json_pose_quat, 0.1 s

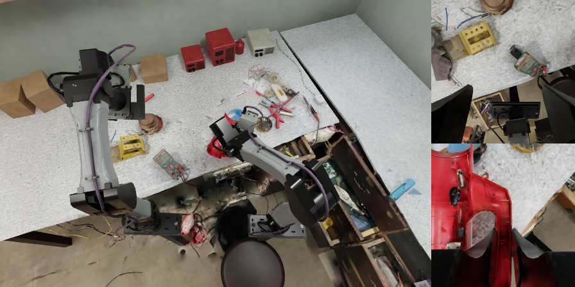R 296 -98 94, 66 -29 -69, -40 -91 0, 18. L 277 272 299, 47 0 -88, 0 -100 0, 87. Camera -132 -20 913, 46 2 -89, 2 -100 -1
{"right": {"position": [0.296, -0.098, 0.094], "rotation": [0.080, 0.900, -0.191, 0.383], "gripper": 0.018}, "left": {"position": [0.277, 0.272, 0.299], "rotation": [0.001, -0.970, 0.002, -0.245], "gripper": 0.087}}

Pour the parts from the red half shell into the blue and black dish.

{"right": {"position": [0.300, -0.099, 0.101], "rotation": [0.081, 0.901, -0.190, 0.380], "gripper": 0.000}, "left": {"position": [0.277, 0.272, 0.300]}}
